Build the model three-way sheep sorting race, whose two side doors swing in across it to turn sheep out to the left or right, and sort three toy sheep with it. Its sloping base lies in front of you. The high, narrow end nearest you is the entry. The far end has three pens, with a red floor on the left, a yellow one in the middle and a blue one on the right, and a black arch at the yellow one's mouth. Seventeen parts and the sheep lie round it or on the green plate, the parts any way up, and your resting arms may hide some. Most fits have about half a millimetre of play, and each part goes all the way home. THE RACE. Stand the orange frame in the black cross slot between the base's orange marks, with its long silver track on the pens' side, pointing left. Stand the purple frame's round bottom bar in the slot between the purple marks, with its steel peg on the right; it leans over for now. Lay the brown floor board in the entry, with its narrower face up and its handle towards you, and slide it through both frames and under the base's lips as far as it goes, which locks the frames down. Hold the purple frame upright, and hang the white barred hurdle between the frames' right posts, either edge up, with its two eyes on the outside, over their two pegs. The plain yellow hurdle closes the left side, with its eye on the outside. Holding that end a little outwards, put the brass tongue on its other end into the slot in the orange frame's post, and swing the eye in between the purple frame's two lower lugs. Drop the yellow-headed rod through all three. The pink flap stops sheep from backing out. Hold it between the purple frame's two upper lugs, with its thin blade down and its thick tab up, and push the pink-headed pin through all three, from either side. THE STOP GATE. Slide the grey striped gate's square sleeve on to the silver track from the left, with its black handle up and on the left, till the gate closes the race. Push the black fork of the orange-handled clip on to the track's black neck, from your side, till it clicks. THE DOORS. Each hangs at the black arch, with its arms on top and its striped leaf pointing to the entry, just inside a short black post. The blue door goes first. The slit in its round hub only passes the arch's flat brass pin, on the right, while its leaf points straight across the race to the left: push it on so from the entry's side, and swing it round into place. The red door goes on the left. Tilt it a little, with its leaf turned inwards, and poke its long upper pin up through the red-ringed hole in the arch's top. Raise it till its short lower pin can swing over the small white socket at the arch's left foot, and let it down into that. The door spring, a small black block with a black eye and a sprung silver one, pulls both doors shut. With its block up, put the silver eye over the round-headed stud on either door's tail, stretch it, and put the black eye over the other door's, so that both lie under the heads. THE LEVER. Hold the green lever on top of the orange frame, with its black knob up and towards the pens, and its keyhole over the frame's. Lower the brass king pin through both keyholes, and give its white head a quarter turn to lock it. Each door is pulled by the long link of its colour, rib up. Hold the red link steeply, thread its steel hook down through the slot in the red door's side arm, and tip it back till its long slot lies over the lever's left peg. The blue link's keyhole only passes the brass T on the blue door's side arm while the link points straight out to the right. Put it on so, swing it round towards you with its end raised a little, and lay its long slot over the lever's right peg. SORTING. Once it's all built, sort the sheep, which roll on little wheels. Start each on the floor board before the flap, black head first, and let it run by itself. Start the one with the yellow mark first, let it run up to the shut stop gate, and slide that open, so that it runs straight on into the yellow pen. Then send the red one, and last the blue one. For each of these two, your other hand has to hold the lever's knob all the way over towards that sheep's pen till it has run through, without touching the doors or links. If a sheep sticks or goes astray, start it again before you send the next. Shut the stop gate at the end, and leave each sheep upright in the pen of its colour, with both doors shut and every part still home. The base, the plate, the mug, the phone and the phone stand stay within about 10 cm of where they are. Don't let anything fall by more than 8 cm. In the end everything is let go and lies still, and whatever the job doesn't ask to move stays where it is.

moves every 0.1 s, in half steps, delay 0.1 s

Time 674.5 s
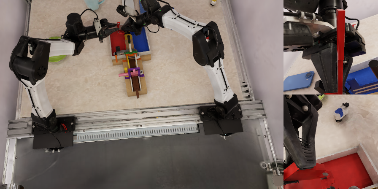C574 R475703393415553500512519597000 L473694389595510529524536410017

L502488498506500499490
L503488496
L502488498
L500488498
L500490498
L500494500
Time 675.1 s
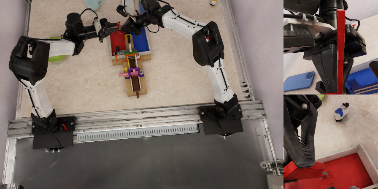C574 R475703393415553500512519597000 L473693389595509529524536410017

hold
hold
hold
L500502500
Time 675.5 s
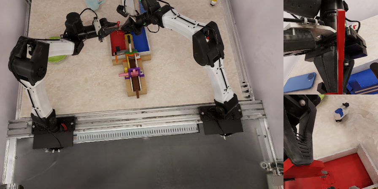C574 R475703393415553500512519597000 L473692389595509530524537410017

L500504500
L500506500
L500506500
L500508502
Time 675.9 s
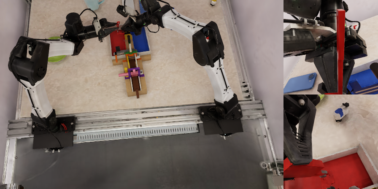C574 R475703393415553500512519597000 L473692389595508530525538411017

L500512502
L500514502496500501490
L502514502
L502516502
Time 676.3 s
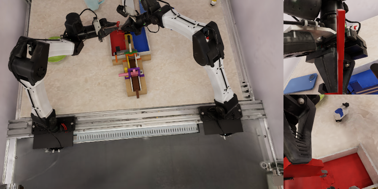C574 R475703393415553500512519597000 L473692389595508530525539411017

L501518504
L501520504494498501490
L501520504494498501490
L501520504494498501490
L499520504494500501490
L500520502494500501490
L502520502494500501490
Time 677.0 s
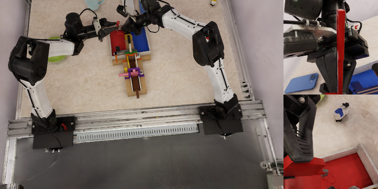C574 R475703393415553500512519597000 L473692390595508531525539411017

L502520500494500501490
L502518500
L500510502
hold
